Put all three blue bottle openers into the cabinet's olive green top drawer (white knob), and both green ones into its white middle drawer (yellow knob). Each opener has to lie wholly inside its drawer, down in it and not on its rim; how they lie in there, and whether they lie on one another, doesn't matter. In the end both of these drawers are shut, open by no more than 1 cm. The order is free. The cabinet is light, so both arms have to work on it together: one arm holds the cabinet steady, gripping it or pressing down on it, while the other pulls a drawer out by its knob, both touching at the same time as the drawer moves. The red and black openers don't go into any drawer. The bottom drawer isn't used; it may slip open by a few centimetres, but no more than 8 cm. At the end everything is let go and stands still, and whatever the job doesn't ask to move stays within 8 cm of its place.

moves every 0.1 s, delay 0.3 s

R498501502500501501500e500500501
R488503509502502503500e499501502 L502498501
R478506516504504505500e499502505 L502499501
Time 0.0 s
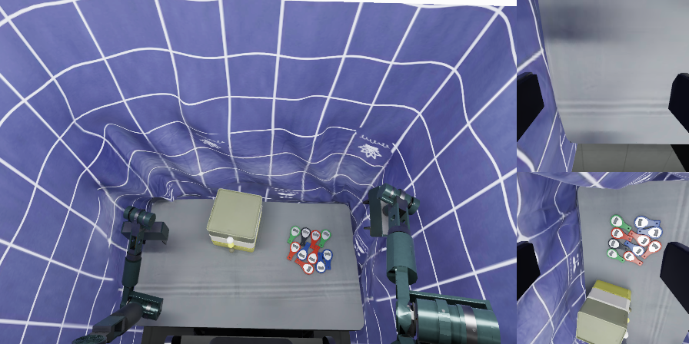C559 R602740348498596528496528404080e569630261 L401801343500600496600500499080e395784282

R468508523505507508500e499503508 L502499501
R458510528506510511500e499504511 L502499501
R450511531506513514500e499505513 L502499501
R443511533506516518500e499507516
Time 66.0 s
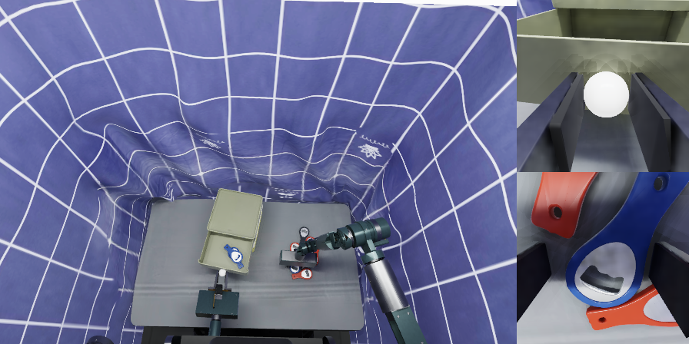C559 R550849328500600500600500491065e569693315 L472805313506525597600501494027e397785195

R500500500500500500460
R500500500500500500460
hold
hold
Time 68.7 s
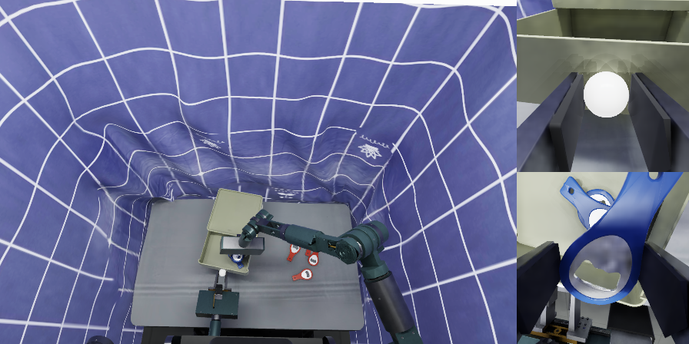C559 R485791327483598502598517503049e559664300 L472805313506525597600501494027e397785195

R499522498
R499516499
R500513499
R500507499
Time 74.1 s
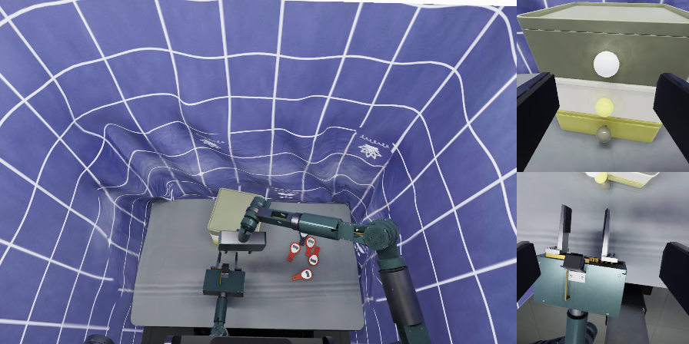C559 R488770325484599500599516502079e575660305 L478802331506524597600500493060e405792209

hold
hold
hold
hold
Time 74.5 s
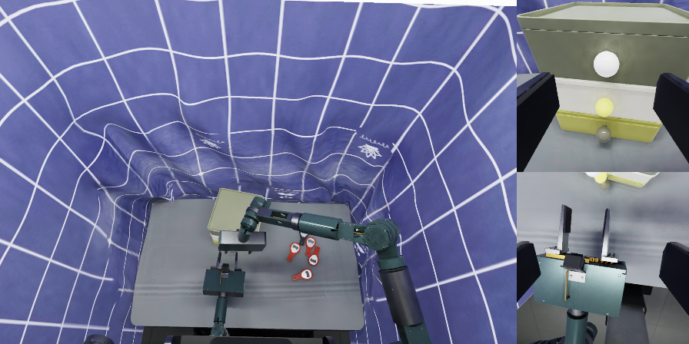C559 R488770325484599500599516502079e575660305 L478802331506524597600500493060e405792209

done
